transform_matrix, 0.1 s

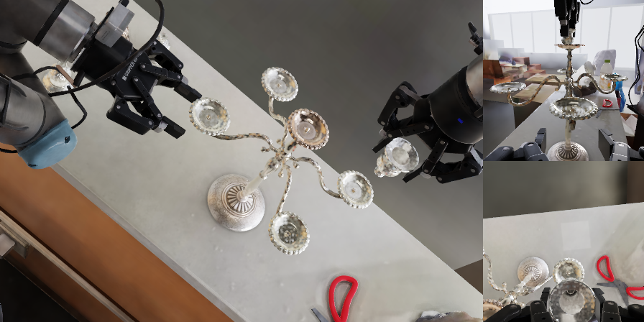R 399 -370 305, 0 0 -100, -53 -85 0, 50. L 447 -105 172, -17 -96 -25, -99 17 0, 63. Camera 0 -1 847, 50 -25 -83, 15 -92 36
right matrix: 0.847 -0.532 -0.002 0.399 -0.532 -0.847 -0.002 -0.370 -0.001 0.003 -1.000 0.305; gripper: 0.050
left matrix: -0.039 -0.985 -0.166 0.447 -0.242 0.171 -0.955 -0.105 0.969 0.003 -0.245 0.172; gripper: 0.063

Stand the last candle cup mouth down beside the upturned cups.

right matrix: 0.848 -0.529 -0.001 0.399 -0.529 -0.848 -0.003 -0.370 0.001 0.003 -1.000 0.319; gripper: 0.010
left matrix: -0.041 -0.985 -0.166 0.447 -0.241 0.171 -0.956 -0.096 0.970 0.001 -0.244 0.176; gripper: 0.062
